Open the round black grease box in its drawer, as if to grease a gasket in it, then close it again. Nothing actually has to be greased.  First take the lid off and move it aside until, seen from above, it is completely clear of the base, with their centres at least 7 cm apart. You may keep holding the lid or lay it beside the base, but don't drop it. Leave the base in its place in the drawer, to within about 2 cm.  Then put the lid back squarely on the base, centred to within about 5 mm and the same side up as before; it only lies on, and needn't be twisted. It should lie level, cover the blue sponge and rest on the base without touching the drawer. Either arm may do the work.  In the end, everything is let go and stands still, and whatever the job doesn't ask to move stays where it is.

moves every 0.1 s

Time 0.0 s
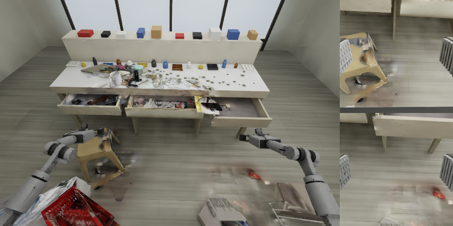C546 R610685388500567574600498502081e614631253 L397681392504564577600494500082e391631254 E500547

L502503497e500500499
R499503499 L504511488497499500500e500500494
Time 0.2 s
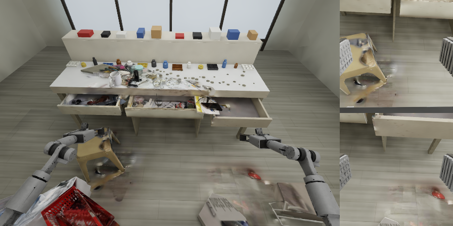C546 R610685388500567574600497502081e614631253 L398682391504565576600494500082e391631254 E500547

R499503499 L512523477493498500500e501500491
R499502499 L519531467491498499500e502500486
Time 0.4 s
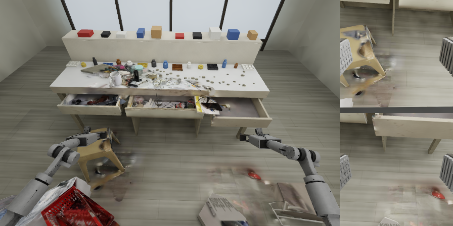C546 R610685388500567574600497502081e614631253 L402687386503569573600493502082e391631252 E500547

R499501499 L524538456489498499500e502500482
R499502499 L527541447488496500500e503500478
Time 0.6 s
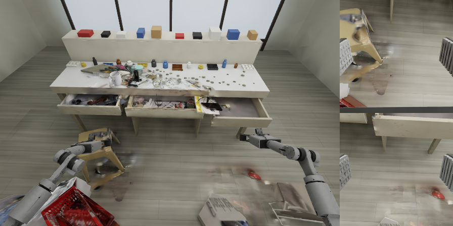C546 R610685388500567574600497502081e614631253 L407695376502575567600493505082e392631249 E500547

R500502499 L530542439488496501500e504499476
R500502499 L531540433488495501500e505498474
